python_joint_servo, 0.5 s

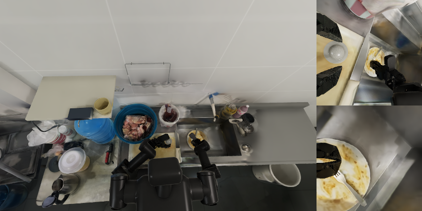R joints -8 -23 14 -59 15 29 28, 385 -382 60, 33 4 -94, 57 -81 16, 0. L joints -13 17 -48 -118 -14 66 -40, 347 -90 312, 22 -61 -76, -94 -33 0, 60. Camera 80 26 1596, 45 -2 -89, -4 -100 0
right.servo_j([-0.143, -0.405, 0.249, -1.022, 0.265, 0.509, 0.494])
right.gripper.move(0.000)
left.servo_j([-0.223, 0.298, -0.835, -2.067, -0.237, 1.147, -0.698])
left.gripper.move(0.060)

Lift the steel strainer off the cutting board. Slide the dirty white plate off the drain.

right.servo_j([-0.217, -0.356, 0.261, -0.769, 0.258, 0.307, 0.406])
left.servo_j([-0.210, 0.285, -0.824, -1.954, -0.219, 1.038, -0.664])
left.gripper.move(0.056)
